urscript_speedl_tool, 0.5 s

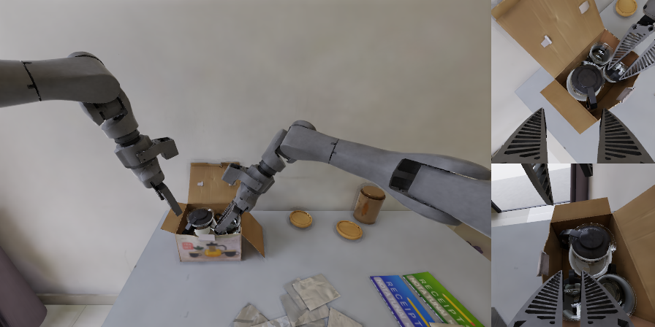R -83 476 496, -58 81 -6, 6 12 99, 31. L -242 402 509, 19 97 18, 70 0 -72, 98. Base. Camera 600, 0 45 89, 100 0 0

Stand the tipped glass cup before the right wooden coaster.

speedl(in_tool([0.001, 0.000, 0.021, 0.00, 0.00, 0.00]), a=5) # right
rq_move(188) # right
speedl(in_tool([0.000, 0.000, 0.000, 0.00, 0.00, 0.00]), a=5) # left
rq_move(44) # left
set_base([0.000, 0.000, 0.000])
